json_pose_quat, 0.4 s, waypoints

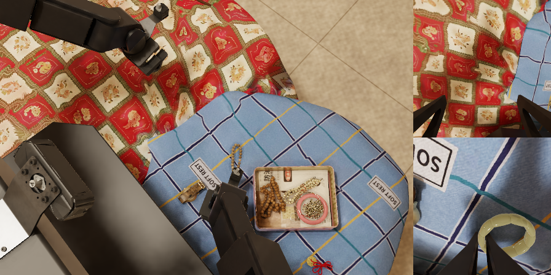R 297 -58 20, -15 1 -99, 48 -87 -8, 10. L 387 327 208, 19 2 -98, 12 -99 1, 89. Camera 137 -203 1285, 21 25 -95, 77 -64 0
{"right": {"position": [0.297, -0.058, 0.020], "rotation": [0.024, -0.965, -0.253, 0.072], "gripper": 0.010}, "left": {"position": [0.387, 0.327, 0.208], "rotation": [0.002, -0.993, -0.058, -0.098], "gripper": 0.089}}

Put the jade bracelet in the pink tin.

{"right": {"position": [0.313, -0.073, 0.097], "rotation": [0.025, -0.964, -0.253, 0.071], "gripper": 0.000}, "left": {"position": [0.388, 0.327, 0.208], "rotation": [0.003, -0.993, -0.060, -0.099], "gripper": 0.090}}
